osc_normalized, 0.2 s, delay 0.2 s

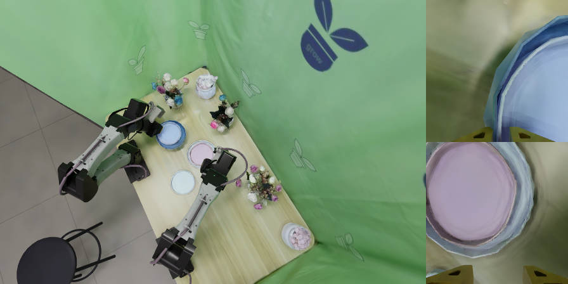R 302 25 92, 4 41 -91, 63 -72 -30, 29. L 175 303 73, 46 -1 -89, 42 -88 22, 8. Camera 251 -92 1035, 11 21 -97, 88 -47 0

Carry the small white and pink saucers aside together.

[0.035, 0.019, 0.001, -0.001, 0.002, -0.011, 0.37, -0.016, 0.017, -0.008, -0.001, -0.007, 0.014, 1.00]
